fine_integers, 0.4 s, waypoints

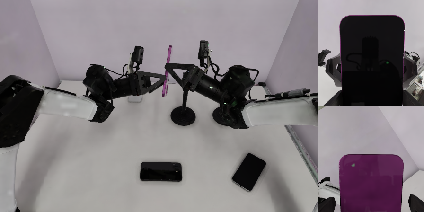R 368 -24 347, 35 89 29, 81 -14 -57, 93. L 352 -1 320, 2 -97 26, -80 14 58, 71. Camera -170 4 676, 75 1 -67, 2 -100 1
36786,-2423,34736,-13081,-3754,-11202,9321,35152,-117,31981,12172,-5913,8051,7069

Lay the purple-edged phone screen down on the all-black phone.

36775,-2374,34751,-13084,-3710,-11196,9027,35155,-118,31971,12188,-5901,8034,4978
